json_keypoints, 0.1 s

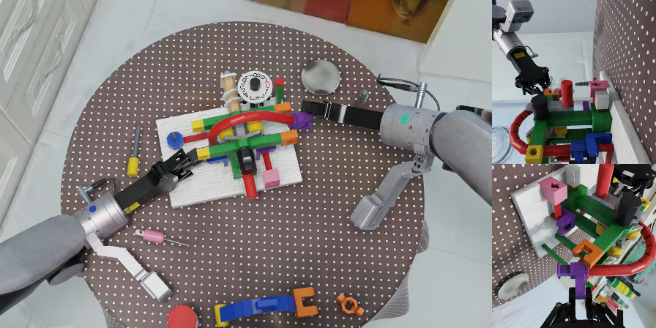R 529 -80 143, 37 74 -57, -20 66 73, 12. L 468 98 65, 62 -78 2, 2 -1 -100, 11. Camera 123 -6 1075, 32 2 -95, 6 -100 0
{"right": {"points": [485.6, -168.8, 210.5, 532.6, -90.4, 131.1, 526.3, -69.7, 154.1]}, "left": {"points": [393.2, 191.9, 62.9, 467.8, 97.6, 49.3, 467.2, 97.8, 80.6]}}

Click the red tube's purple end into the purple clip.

{"right": {"points": [488.0, -178.7, 154.2, 529.5, -82.1, 95.5, 526.8, -72.4, 112.8]}, "left": {"points": [393.2, 191.9, 62.9, 467.8, 97.7, 55.0, 467.4, 97.9, 75.0]}}
